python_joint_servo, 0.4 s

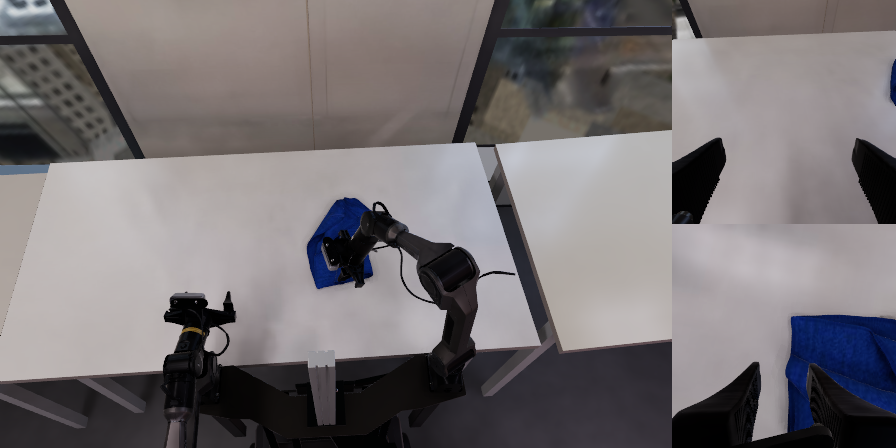R joints 32 100 -63 30 55 -89, 251 -52 100, -9 38 -92, 98 22 0, 33. L joints 1 4 -1 -9 27 8, 174 282 143, 90 -3 -44, -3 -100 -1, 100. Camera -320 -13 1200, 55 -3 -84, -5 -100 0
right.servo_j([0.566, 1.752, -1.100, 0.516, 0.952, -1.554])
right.gripper.move(0.033)
left.servo_j([0.024, 0.071, -0.015, -0.152, 0.466, 0.148])
left.gripper.move(0.100)

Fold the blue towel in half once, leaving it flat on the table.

right.servo_j([0.613, 1.901, -1.109, 0.583, 0.824, -1.613])
right.gripper.move(0.032)
